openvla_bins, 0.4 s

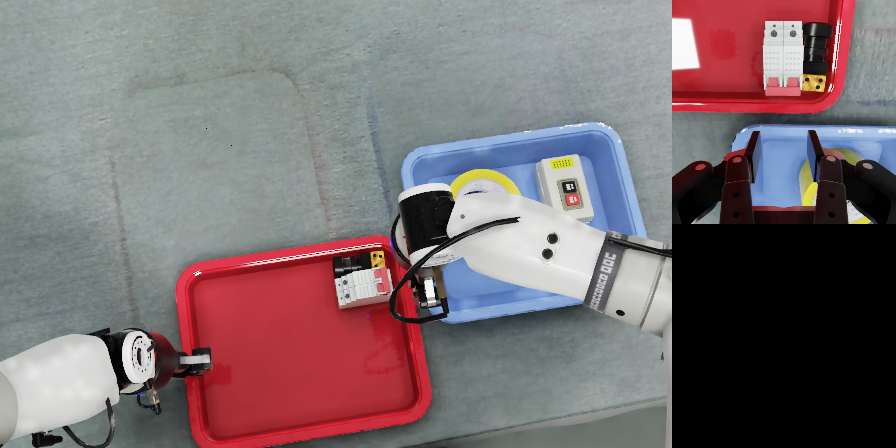R 99 55 1069, 0 27 96, -17 -95 27, 41. L -197 195 1119, 26 23 94, 96 -16 -22, 18. Camera 1159, 0 -26 -96

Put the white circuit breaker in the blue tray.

119 131 132 127 128 128 197 128 128 128 128 128 128 0
